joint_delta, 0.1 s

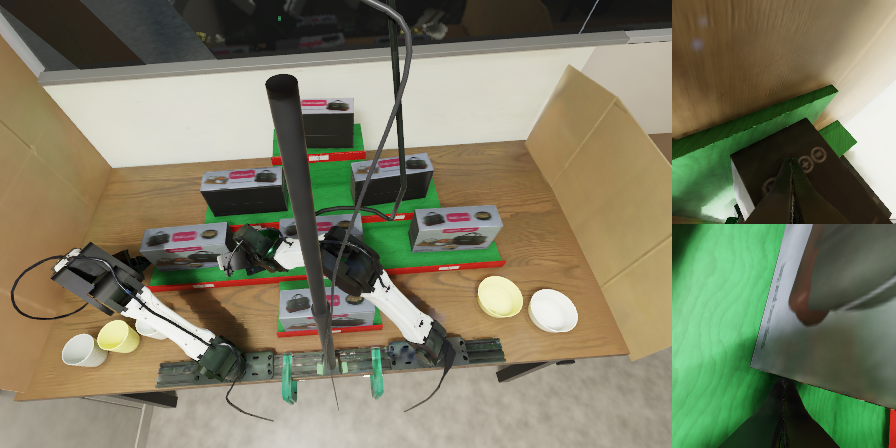R joints 58 137 93 0 -1 -58, 327 265 28, 37 62 -69, 78 20 60, 0. L joints 58 131 93 -56 49 -37, 323 530 47, 61 -43 -66, 79 28 54, 0. Camera -188 -26 972, 54 -1 -84, -6 -100 -3

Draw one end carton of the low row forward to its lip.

R508489518506486501500 L493509496491518493500
